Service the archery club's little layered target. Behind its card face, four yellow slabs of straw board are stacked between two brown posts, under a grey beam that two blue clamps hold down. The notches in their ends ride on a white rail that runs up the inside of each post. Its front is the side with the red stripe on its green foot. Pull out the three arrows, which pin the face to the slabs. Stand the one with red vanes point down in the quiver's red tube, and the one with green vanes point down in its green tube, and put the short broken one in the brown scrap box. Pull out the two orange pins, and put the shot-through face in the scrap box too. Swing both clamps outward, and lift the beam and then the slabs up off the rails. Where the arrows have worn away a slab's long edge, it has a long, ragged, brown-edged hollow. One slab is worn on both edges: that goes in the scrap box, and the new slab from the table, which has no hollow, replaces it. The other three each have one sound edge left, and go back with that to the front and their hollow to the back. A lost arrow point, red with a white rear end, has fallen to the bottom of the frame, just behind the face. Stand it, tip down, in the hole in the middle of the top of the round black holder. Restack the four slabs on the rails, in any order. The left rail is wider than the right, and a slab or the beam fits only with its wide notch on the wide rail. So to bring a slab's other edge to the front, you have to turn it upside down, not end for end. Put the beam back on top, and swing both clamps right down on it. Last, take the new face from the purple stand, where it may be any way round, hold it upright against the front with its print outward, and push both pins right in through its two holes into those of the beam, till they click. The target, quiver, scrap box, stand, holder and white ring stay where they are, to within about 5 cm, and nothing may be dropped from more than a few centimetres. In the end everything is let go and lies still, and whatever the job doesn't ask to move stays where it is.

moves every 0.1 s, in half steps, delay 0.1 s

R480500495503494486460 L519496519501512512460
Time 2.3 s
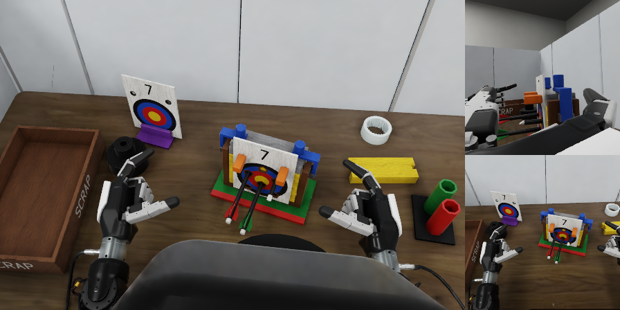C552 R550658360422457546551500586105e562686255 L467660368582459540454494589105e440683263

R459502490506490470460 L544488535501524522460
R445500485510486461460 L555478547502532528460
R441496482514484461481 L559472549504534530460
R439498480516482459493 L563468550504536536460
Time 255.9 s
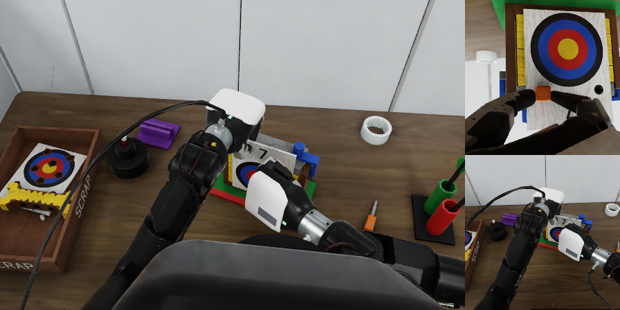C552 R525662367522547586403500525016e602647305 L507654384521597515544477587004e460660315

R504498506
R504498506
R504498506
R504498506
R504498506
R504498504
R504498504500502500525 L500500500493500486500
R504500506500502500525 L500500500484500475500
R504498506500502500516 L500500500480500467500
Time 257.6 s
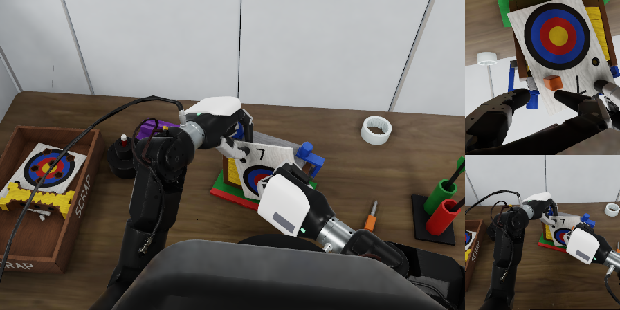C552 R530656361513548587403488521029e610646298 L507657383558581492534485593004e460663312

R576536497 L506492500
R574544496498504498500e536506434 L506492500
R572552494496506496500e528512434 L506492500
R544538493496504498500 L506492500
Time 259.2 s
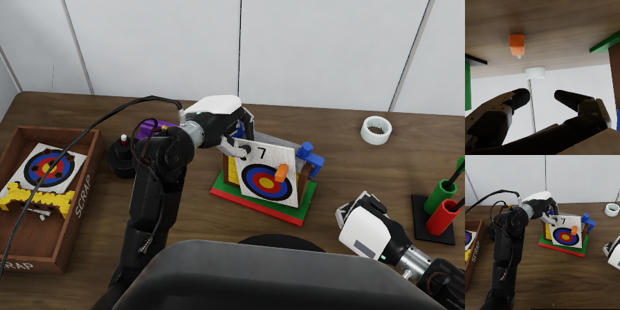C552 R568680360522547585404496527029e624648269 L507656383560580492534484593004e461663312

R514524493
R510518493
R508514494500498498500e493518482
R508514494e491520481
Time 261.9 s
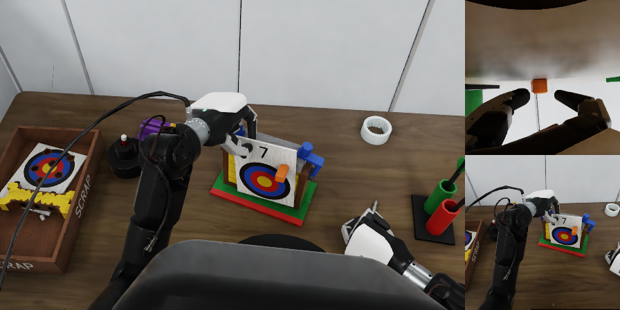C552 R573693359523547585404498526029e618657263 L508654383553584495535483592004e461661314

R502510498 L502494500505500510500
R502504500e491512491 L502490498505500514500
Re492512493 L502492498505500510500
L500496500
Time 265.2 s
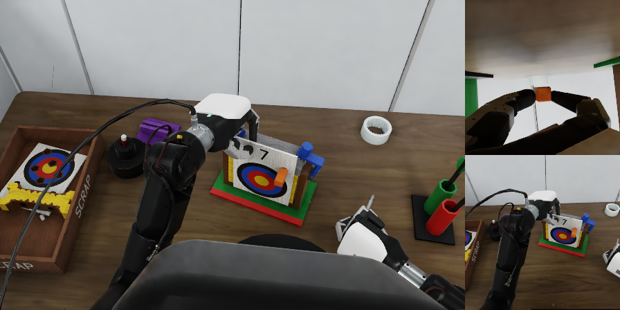C552 R567687357522544587404494527016e616660260 L508654382548587502537477590004e460663312

R425478479507498520490e459542482
R422480477507498520490e453546481
R449486485505498514490
R451486485503498514490
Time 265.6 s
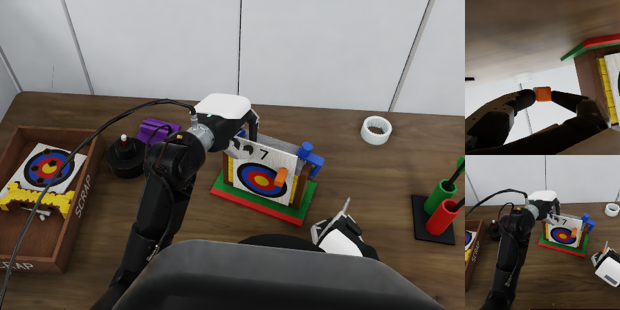C552 R553683353516542590405483525016e609667258 L508654382548587502537477590004e460663312

R443482483505498514490
R425478479505496518490
R445484483503496514490
R447482489505498514490e457530491
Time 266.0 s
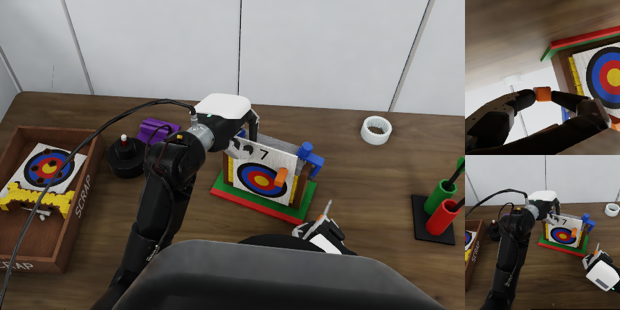C552 R543681350511541591406475522016e603672257 L508654382548587502537477590004e460663312

R439478492505498516490e447534493
R423474491505496520490
R449482493503496512490
R450482501503496512490
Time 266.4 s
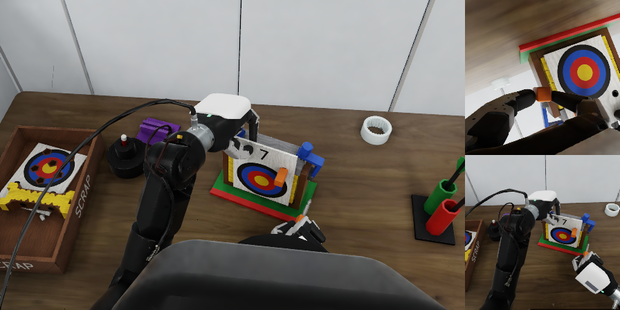C552 R533678349507539592408467521016e595676256 L508654382548587502537477590004e460663312

R440476510505496512490
R425470515507496516490
R449478511505496512490e453518515
R451478515505498510490
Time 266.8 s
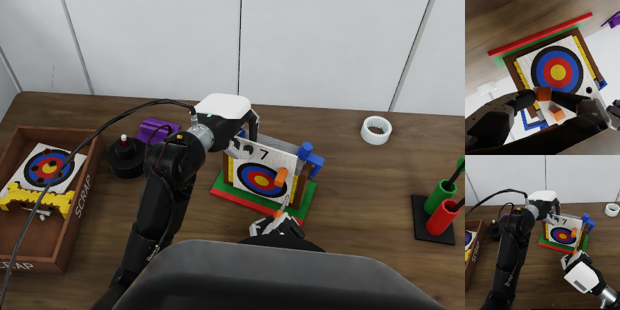C552 R521674350500537593410459516016e587680260 L508654382548587502537477590004e460663312

R443474519507498510490
R429468522507496512490
R451476515504496508490
R451474517507500510490
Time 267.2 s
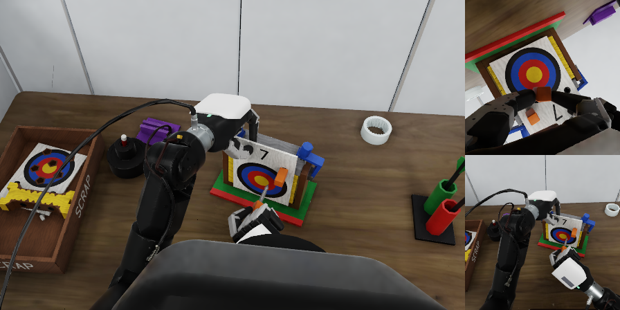C552 R511670353497534594412454513016e577683264 L508654382548587502537477590004e460663312

R449476519507502510490
R443474519505500512490
R459478515505500510490
R471482518505506510490
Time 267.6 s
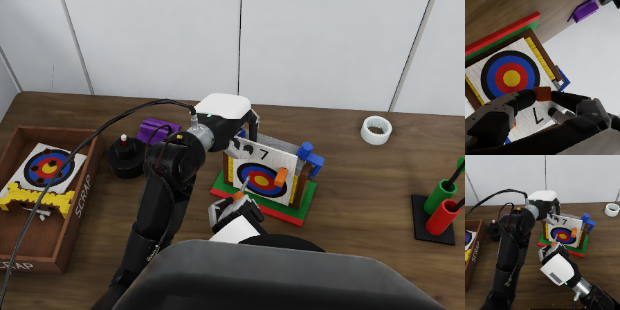C552 R502667356495530595415449512016e569684268 L508654382548587502537477590004e460663312

R477486519503508512490
R477486517501508512490
R483488515501508510490e456504499
R493490514500504506490e470502500
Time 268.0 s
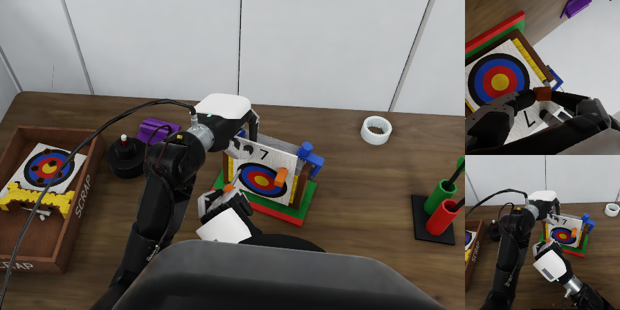C552 R498665359498529596419444515016e562685269 L508654382548587502537477590004e460663312

R503494516
R507496516
R507500516
R505498516
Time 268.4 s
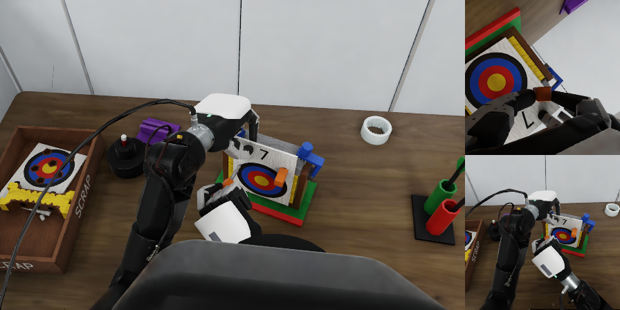C552 R498664361499529596420442517016e558685270 L508654382548587502537477590004e460663312

R503498510
R502496506
R500496502
R500496502
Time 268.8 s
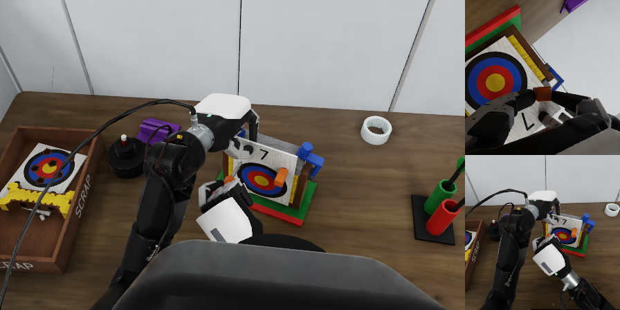C552 R498664363499529596420442517016e558684271 L508654382548587502537477590004e460663312

hold
R500496500
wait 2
R500494502
R500492506502500500490
R502494508
R503496510
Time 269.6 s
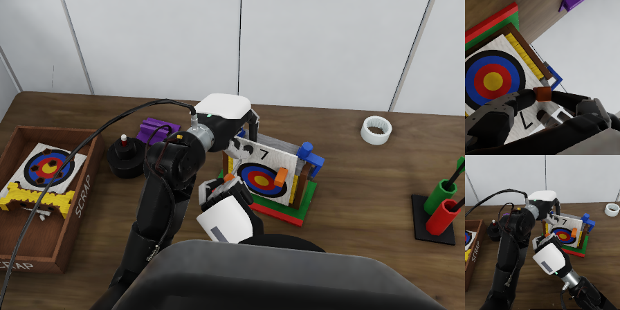C552 R499663363498528596420442516016e559684272 L508654382548587502537477590004e460663312

R505500510
R505500512
R505500512e492500500
R505500510e490500499
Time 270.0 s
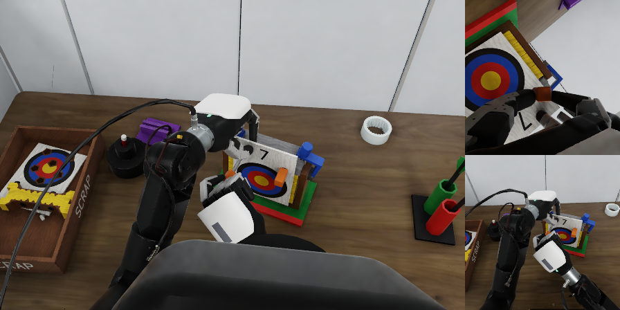C552 R499663365498528596420442515016e559684273 L508654382548587502537477590004e460663312

R507500512
R505502512
R507502516
R509500515
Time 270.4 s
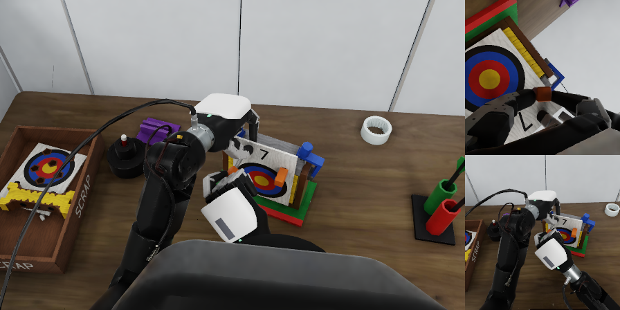C552 R500663367498528596420442515016e558684274 L508654382548587502537477590004e460663312

R507500512
R504500506
R502500504
hold
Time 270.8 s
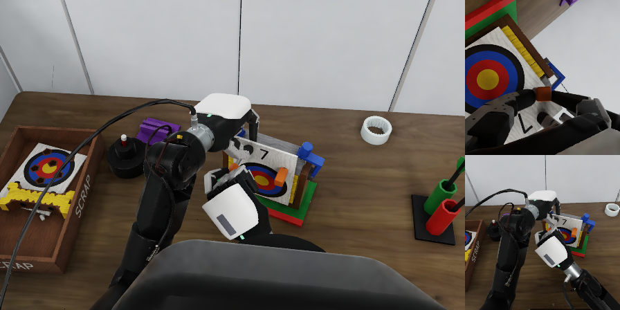C552 R501663369498528596420442515016e558683275 L508654382548587503537477590004e460663312

hold
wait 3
L500500500500500500522
L500500500500500500522
L500500500500500500513
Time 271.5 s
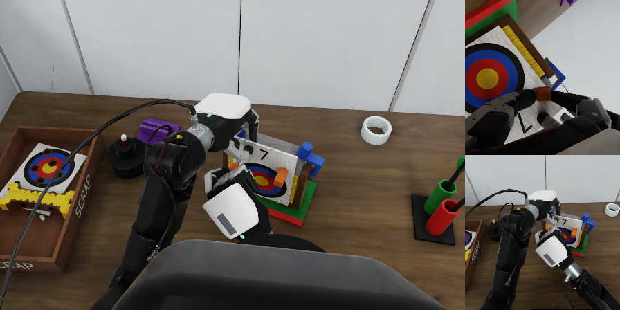C552 R501663369498528596420442516016e558683276 L508654382548587503537477590010e460663312

L500500500500500500505
hold
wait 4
L498474500500500498500
L496448502500502496500
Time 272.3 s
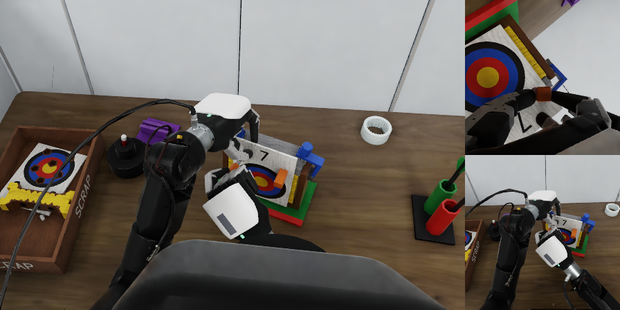C552 R501663369499529596420443516016e558683276 L508654382548588502538477590016e460663313

L485444511497506480500
L471458520494506468500
L452480529484502465500
L446494531476504465500
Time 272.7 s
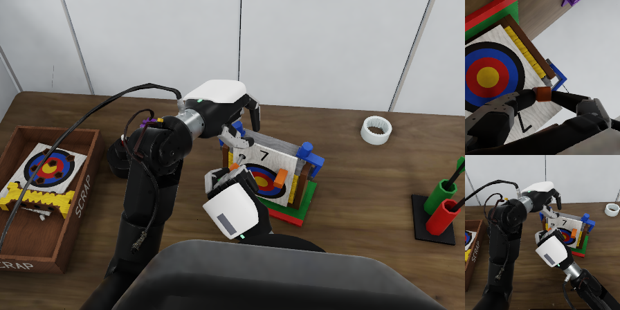C552 R501663369499528596420443516016e558683276 L508645383561579496540474588016e459659316

L452498539470504468500
L459498545466502468500
L473500544466504470500e466462530
L483502543466506472500e468460532
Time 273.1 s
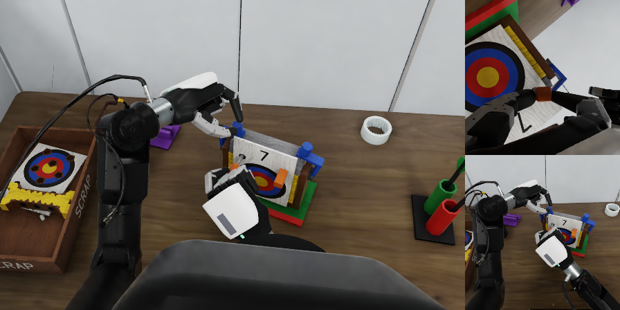C552 R501663369499528596420443516016e558683276 L502645388577559478539483591016e454656319

L486512539465504478500
L492514533465504480500
L495506520479502487500
L497502510492502494500e489486509
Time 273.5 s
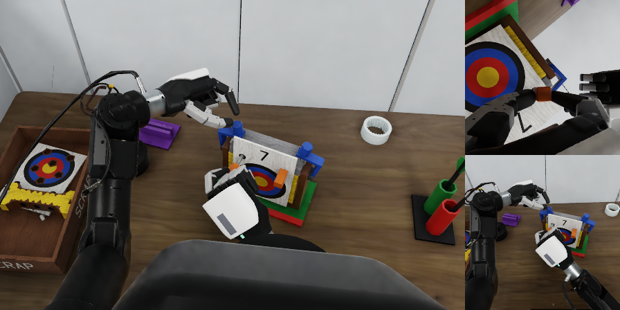C552 R501663369499528596420443516016e558683276 L500647394584541464540497592016e451650324

L498496502e488494503
L496500502
L496502502
hold
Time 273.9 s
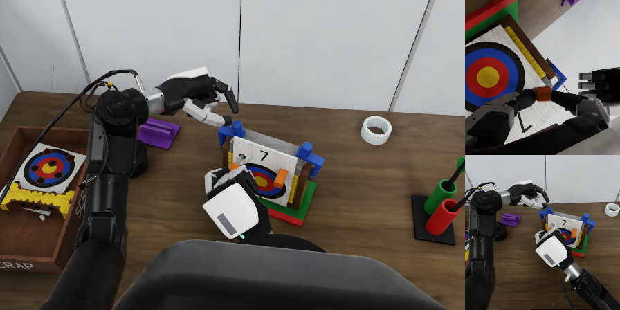C552 R501663369499528596420443516016e558683276 L500647394585538463541498591016e450648325

hold
hold
hold
hold
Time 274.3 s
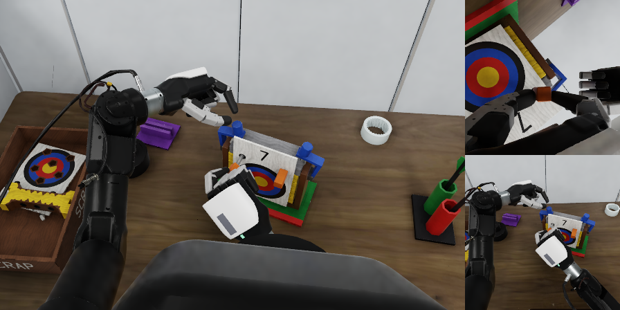C552 R501663369498528596420443516016e558683276 L500647395585538463541498591016e450648325

hold
L502510500500500500487
L506520500500500502487
L510526497
L510526497498500500506
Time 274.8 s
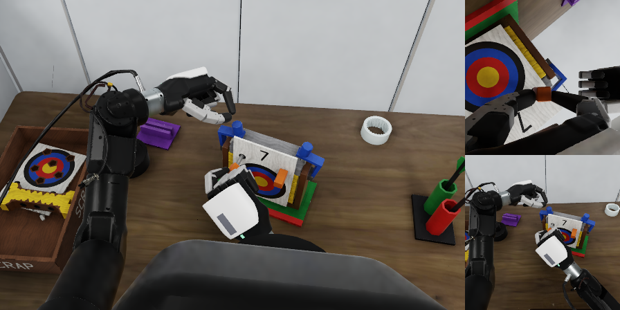C552 R501663369498528596420443516016e558683276 L500648395584539464540497591004e449648325

L508520498498500500505e488506495
L510514495e486506495
L509514491
L506512494
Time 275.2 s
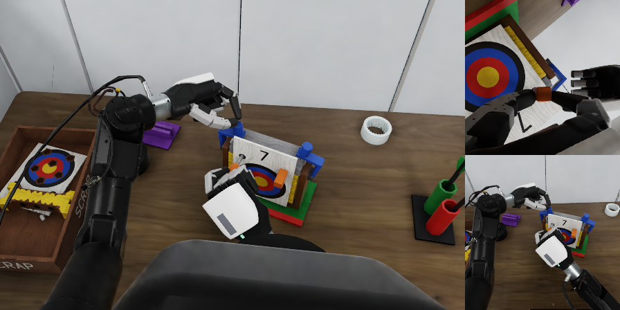C552 R501663369499528596420443516016e558683276 L503650394584539463541497591003e449649324

L510510493
L512510493
L510510493
L506510496
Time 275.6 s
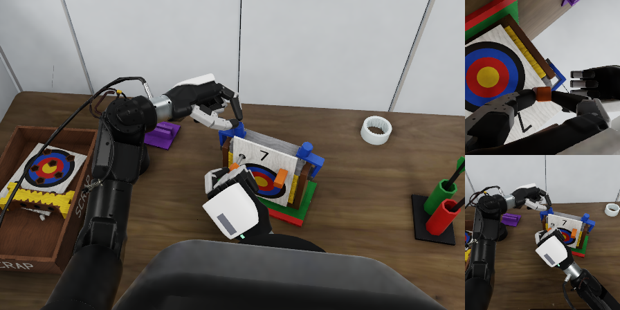C552 R501663369499528596420443516016e558683276 L503650394585539463541497591003e449650324

L502508498e492502498
L500508500e492500498
L500508498
L496506500
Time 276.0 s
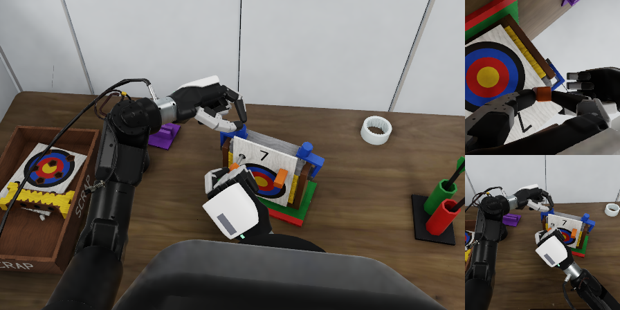C552 R501663369499528596420443516016e559683276 L505651393584539463541497591003e449651323

L498506500
L498506500
L498504500
L498504500
L498504500
L498504500
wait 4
R504500504
R509500509
R509500511
R511502515
R511502515
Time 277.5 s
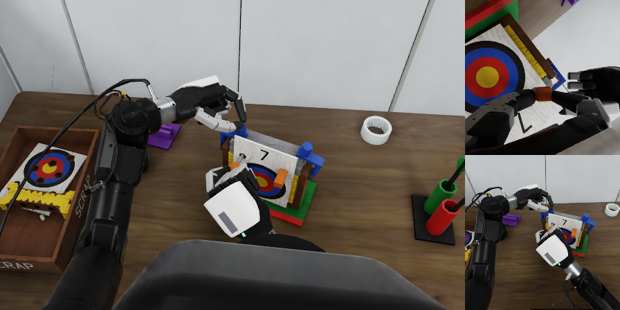C552 R502663370498529596420442516016e559683276 L505651393584539463541497591003e449651323

R511500515e492500502
R511500515e490500503
R513502517
R511502513
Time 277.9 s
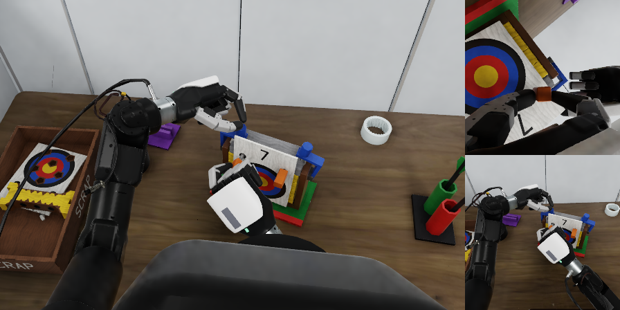C552 R503663372497529596420442515016e558683277 L505651393584539463541497591003e449651323

R509500515
R511500517
R509500515
R509498515
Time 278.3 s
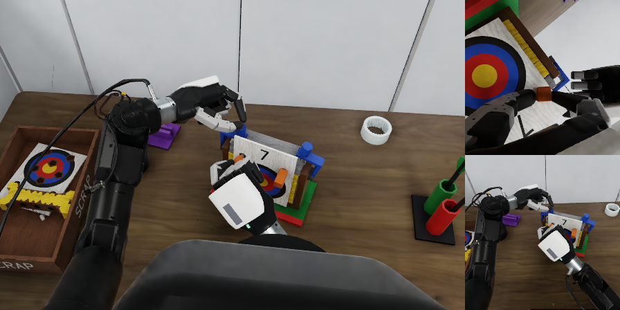C552 R504663374498529596420442515016e558682278 L505651393584539463541497591003e449651323

R511498517
R511498513
R509496509
R506496506
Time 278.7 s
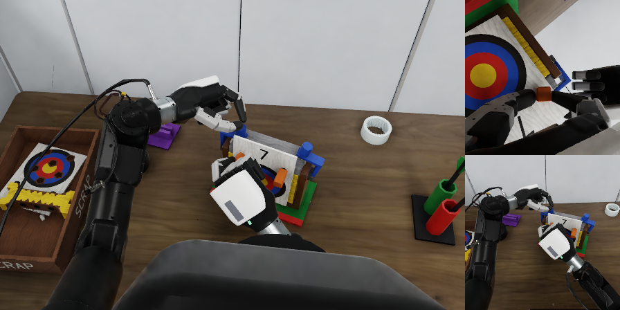C552 R504664376498529596420443515016e558682280 L505651393584539463541497591003e449651323

R506498506
R506498506
R506498506
R506498506
R506498504
R506496504
R506496504502502502523
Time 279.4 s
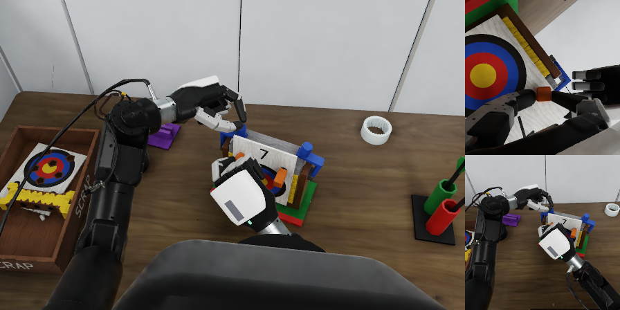C552 R504664376497529596420443515016e558682280 L505651393584539463541497591003e449651323

R506498504500502502523
R506498504500502500514
R496506498498498498505
R494508496
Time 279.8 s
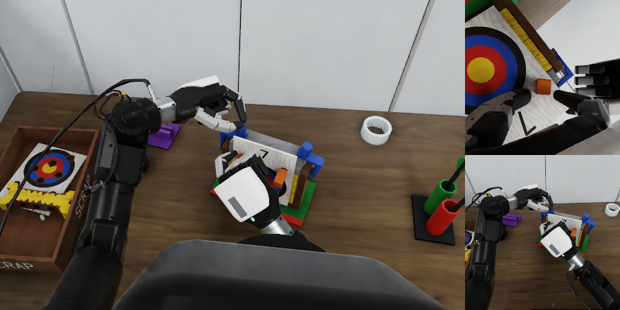C552 R506662377499527596421441516027e559682280 L505651393584539463541497591003e449651323

R494506496
R494504496
R496504498
hold
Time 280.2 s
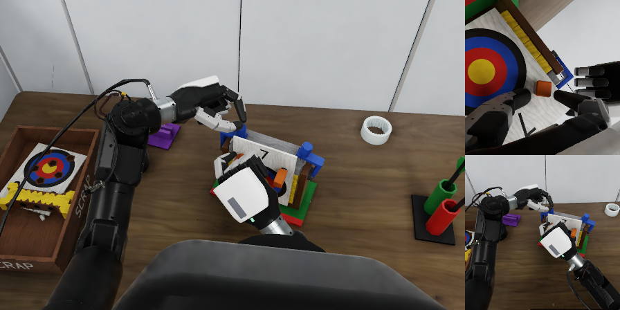C552 R506663377499528596420442516027e559682280 L505651393584539463541497591003e449651323

R489502477
R477500451
R485494455498492492500
R496488472495482484500
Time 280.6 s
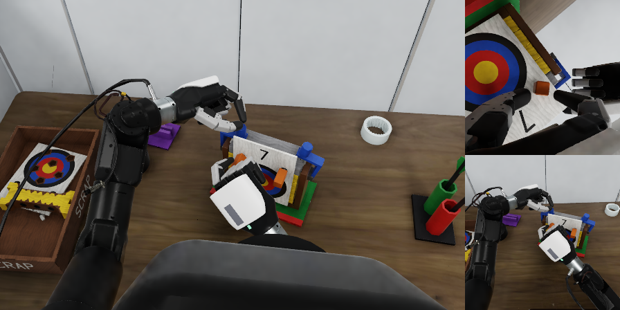C552 R503663372498529596419443515027e560683278 L505651393584539463541497591003e449651323

R524482466493486478500
R541482451488494475500
R533482452491498483500
R536496460495502482500e564488492
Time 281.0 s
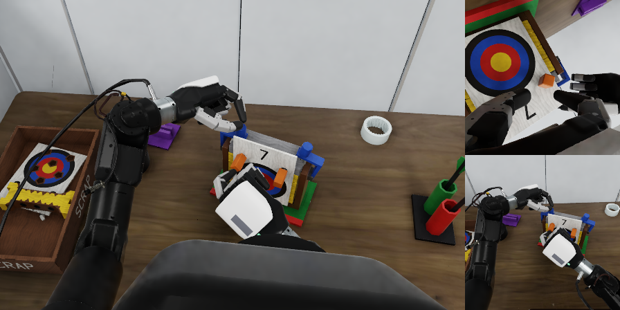C552 R507661365496537593411456513027e569682276 L505651393584539463541497591003e449651323

R538508470495506482500e566484498
R538512474495508482500
R527506480497506486500
R521502491497504488500e543482513
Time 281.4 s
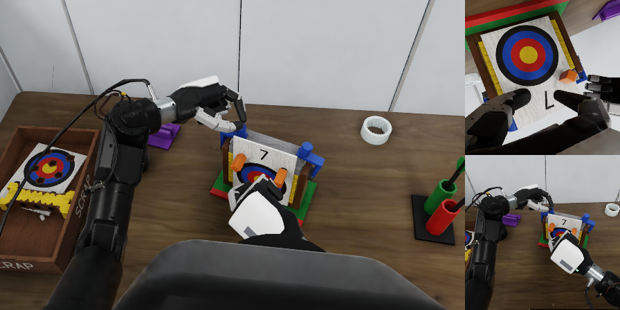C552 R514662360503541591408466519027e579680275 L505651393584539463541497591003e449651323

R520506499497504488500e546476525
R520500507501504488500
R514496505502502492500
R512498505500502492500e530478526
